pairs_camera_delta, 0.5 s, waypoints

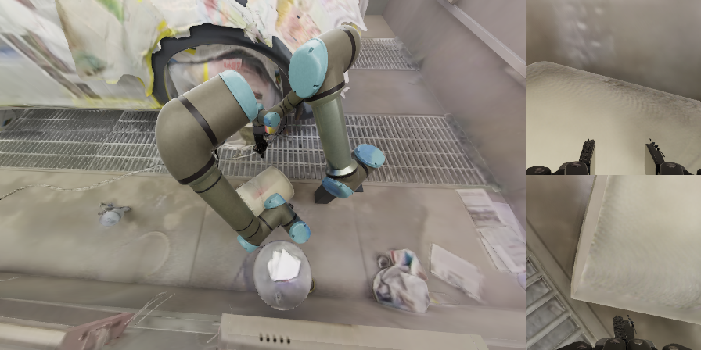R -7 -130 1004, 8 80 59, -66 49 -57, 0. L 96 207 832, -12 1 99, -62 78 -9, 40. Camera 1147, -2 -43 -90

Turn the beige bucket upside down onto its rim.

R: position x=-54 y=+56 z=+52 rotation rx=-3.2 ry=-1.6 rz=-3.4 grip=-1 | L: position x=+56 y=+17 z=+75 rotation rx=+0.4 ry=-4.1 rz=+0.8 grip=-1
